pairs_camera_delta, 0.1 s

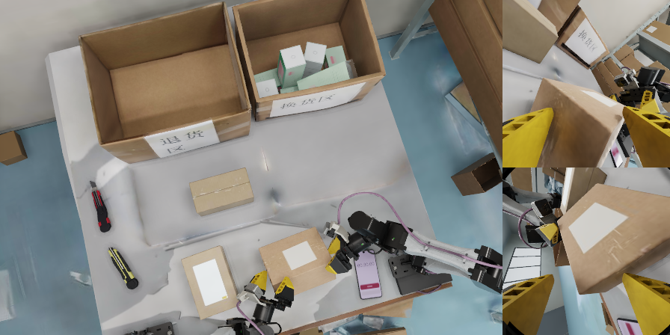R 246 285 1377, -73 57 38, 21 -34 92, 94. L 74 343 1381, 33 -90 27, 65 1 -76, 94. Camera 1568, 0 -19 -98

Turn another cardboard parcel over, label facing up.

R: position x=-6 y=+13 z=-1 rotation rx=+8.1 ry=-7.3 rz=+3.7 | L: position x=+20 y=+24 z=-7 rotation rx=+5.4 ry=+2.4 rz=+1.9
